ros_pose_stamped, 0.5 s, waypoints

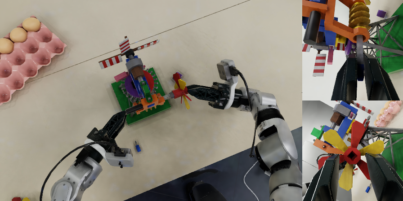R 332 -114 104, 40 88 27, 50 4 -86, 32. L 325 59 110, 58 -80 -15, -26 0 -97, 8. Camera 141 53 829, 26 -9 -96, -33 -94 0
right_pose: {position: {x: 0.3324, y: -0.1142, z: 0.1042}, orientation: {x: -0.603, y: -0.009, z: -0.340, w: 0.721}}
right_gripper: {position: 0.0321}
left_pose: {position: {x: 0.3248, y: 0.0587, z: 0.1101}, orientation: {x: -0.308, y: 0.693, z: -0.638, w: 0.134}}
left_gripper: {position: 0.0078}

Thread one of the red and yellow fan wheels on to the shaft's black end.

right_pose: {position: {x: 0.3339, y: -0.1084, z: 0.1047}, orientation: {x: -0.604, y: -0.010, z: -0.336, w: 0.723}}
right_gripper: {position: 0.0281}
left_pose: {position: {x: 0.3249, y: 0.0585, z: 0.1102}, orientation: {x: -0.309, y: 0.693, z: -0.637, w: 0.134}}
left_gripper: {position: 0.0000}
